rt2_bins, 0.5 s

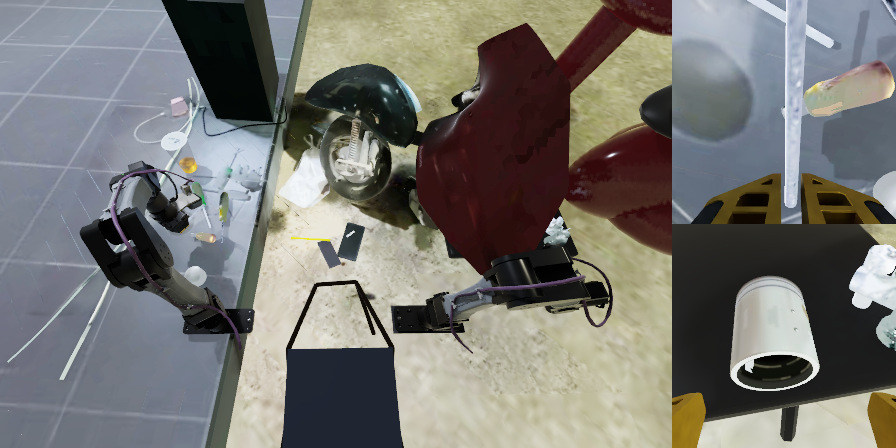R 165 -626 90, 88 -17 -44, -18 -98 3, 78. L 278 453 101, 3 3 -100, -58 -81 -4, 5. Camera -136 -27 896, 46 -1 -89, -2 -100 1

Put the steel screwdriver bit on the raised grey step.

0 128 128 128 128 128 128 40 125 157 96 127 128 162 255
